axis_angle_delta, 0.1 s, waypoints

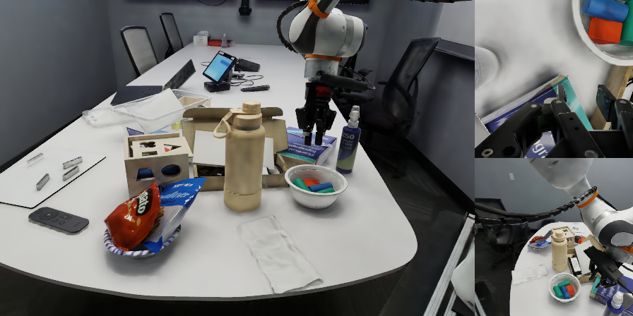R 475 -204 109, -17 23 -96, 31 94 17, 38. Camera 71 569 457, 60 -67 -44, -73 -68 3

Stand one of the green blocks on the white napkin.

position: -3.2 6.1 0.6; rotation: 0.84 0.33 -0.44 4.1; gripper: 3.8
